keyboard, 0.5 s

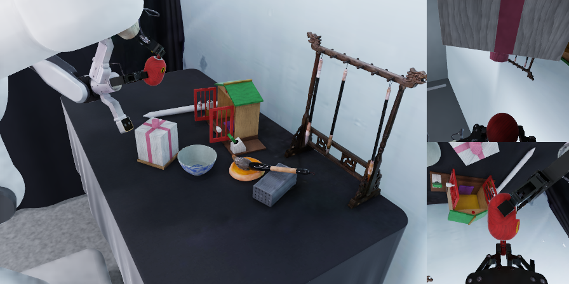R -145 293 903, 34 63 70, -74 -28 61, 9. L -175 360 914, 86 -34 -39, 46 16 87, 56. Camera 621, 0 54 84, 100 0 0

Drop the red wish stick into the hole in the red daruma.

R> a1 f2 z19 L> r2 s2 x10
